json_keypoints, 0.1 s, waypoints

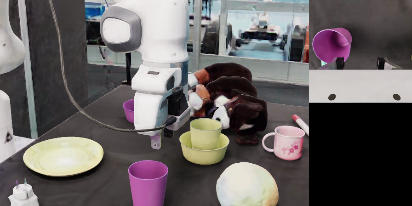R 575 -156 129, 0 -7 -100, 0 100 -7, 53. Camera 844 -886 482, -35 87 -34, 93 37 0
{"arm": {"points": [574.3, -148.1, 248.3, 574.6, -192.9, 131.1, 574.7, -120.1, 126.0]}}

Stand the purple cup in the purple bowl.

{"arm": {"points": [565.5, -162.2, 244.0, 566.1, -208.7, 127.5, 565.5, -136.3, 121.3]}}
